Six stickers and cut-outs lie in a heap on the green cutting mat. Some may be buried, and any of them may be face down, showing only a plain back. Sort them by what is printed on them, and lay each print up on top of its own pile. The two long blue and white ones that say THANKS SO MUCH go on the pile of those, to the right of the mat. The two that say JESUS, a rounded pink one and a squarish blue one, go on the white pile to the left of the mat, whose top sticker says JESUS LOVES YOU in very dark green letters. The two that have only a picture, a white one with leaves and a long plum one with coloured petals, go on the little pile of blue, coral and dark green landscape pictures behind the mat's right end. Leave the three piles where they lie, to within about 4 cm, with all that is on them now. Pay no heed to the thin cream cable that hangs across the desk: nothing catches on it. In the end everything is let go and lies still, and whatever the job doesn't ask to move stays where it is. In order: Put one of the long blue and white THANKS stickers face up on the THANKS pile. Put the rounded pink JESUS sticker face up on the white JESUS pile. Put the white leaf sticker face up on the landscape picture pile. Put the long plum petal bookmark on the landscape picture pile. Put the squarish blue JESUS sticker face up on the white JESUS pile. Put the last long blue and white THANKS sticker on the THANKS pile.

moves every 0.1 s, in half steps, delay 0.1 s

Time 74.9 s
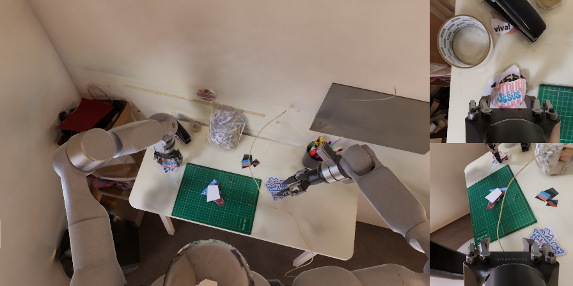C564 R557814354435576497546542578061e637729277 L458844390501600499599499487063e420705338

hold
hold
R500498504
R500498502
hold
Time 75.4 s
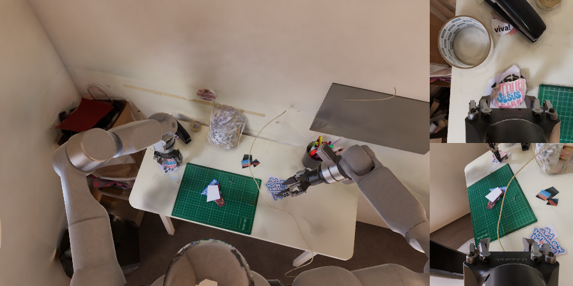C564 R557814354435576497546542578061e637729277 L457844390501600499599499487063e420705338

hold
hold
L500500500500500500514
L500500500500500500513
L500500500500500500510
hold
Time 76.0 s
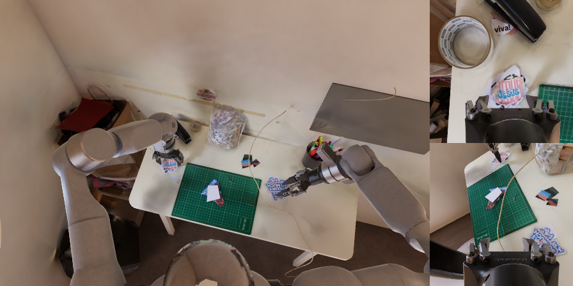C564 R557814354435576497546542578061e637729277 L457844390501600499599499487074e420703338

hold
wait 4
L504476500500498500500
L506454497500494500500
L527450485502490500500e448500483
L545464467502486500500e405562476
